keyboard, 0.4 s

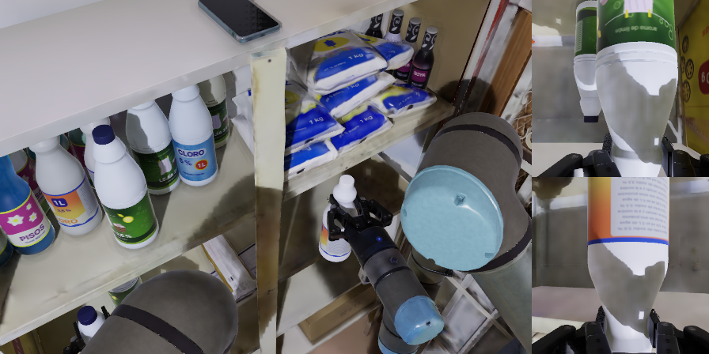R 162 759 628, -31 7 95, -95 0 -31, 43. L -312 794 369, -53 18 83, -85 0 -53, 48. Camera 712, 0 74 67, 100 0 0

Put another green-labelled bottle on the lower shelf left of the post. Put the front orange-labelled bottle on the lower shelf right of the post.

R> d11 f15 w15 e1 x39 L> a12 f10 w14 x40
